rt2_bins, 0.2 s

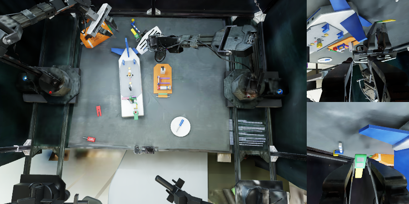R 255 70 60, 46 49 -74, -76 65 -4, 19. L 214 168 169, -20 -63 -75, 88 -46 14, 24. Camera -248 -16 963, 18 0 -98, 3 -100 0

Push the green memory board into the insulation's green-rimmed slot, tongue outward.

0 128 128 128 128 128 128 207 142 125 120 128 162 165 163
